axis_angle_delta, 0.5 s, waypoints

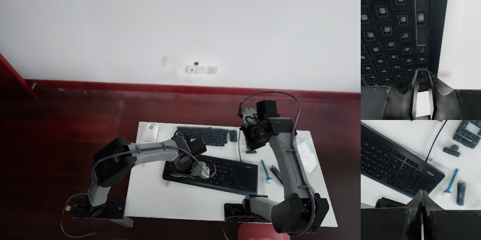R 231 -293 181, 31 14 -94, 41 -91 0, 0. L 152 -10 30, -15 -15 -98, -98 17 12, 14. Camera -135 -7 988, 51 -1 -86, 3 -100 2

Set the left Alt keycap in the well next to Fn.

right position: 0.0 0.0 0.0
left position: 0.3 0.5 0.0; rotation: 0.95 -0.11 0.29 0.7; gripper: 0.9
